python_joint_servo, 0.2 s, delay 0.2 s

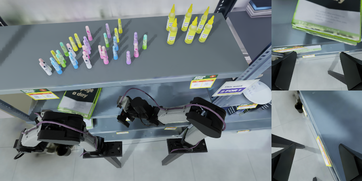R joints 61 87 32 26 -7 -3, 177 119 71, 33 81 -48, 93 -38 -1, 87. L joints 90 93 51 -61 64 100, 139 453 92, 90 -11 -43, -9 -99 6, 87. Camera -171 49 931, 50 -1 -87, -5 -100 -1
right.servo_j([1.060, 1.523, 0.559, 0.455, -0.113, -0.058])
right.gripper.move(0.087)
left.servo_j([1.564, 1.622, 0.898, -1.069, 1.117, 1.753])
left.gripper.move(0.087)

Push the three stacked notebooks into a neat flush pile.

right.servo_j([1.041, 1.424, 0.519, 0.436, -0.130, -0.068])
